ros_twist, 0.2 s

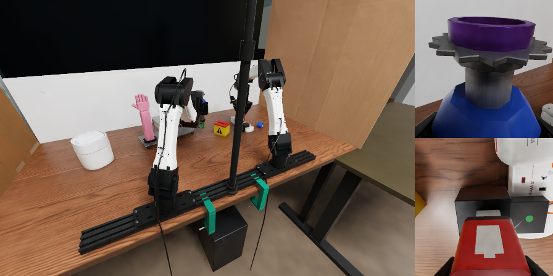R 400 -333 111, 0 0 -100, 1 -100 0, 40. L 469 -89 205, 81 -59 1, -59 -81 2, 54. Camera -386 284 528, 77 -37 -51, -43 -90 0

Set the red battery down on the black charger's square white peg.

right_twist: {linear: {x: 0.000, y: 0.000, z: 0.000}, angular: {x: 0.00, y: 0.00, z: 0.00}}
right_gripper: {position: 0.027}
left_twist: {linear: {x: -0.001, y: -0.002, z: -0.005}, angular: {x: 0.03, y: 0.01, z: 0.01}}
left_gripper: {position: 0.041}
